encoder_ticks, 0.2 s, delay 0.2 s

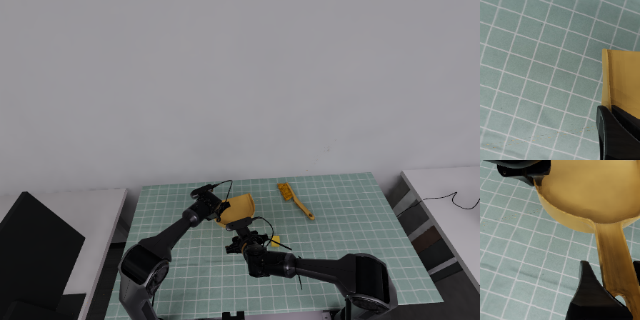R joints 68 94 -65 -47 48 81, 256 18 170, 62 15 -77, 26 -97 1, 42. L joints -33 102 -78 19 56 -60, 371 136 141, 32 7 -95, 33 -94 4, 3. Camera -91 26 972, 67 -1 -74, -5 -100 -3
2827,3122,1311,1518,2593,2970,42,1674,3213,1161,2262,2686,1361,3

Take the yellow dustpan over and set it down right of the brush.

2818,3118,1325,1513,2573,2973,40,1674,3213,1161,2262,2686,1361,0
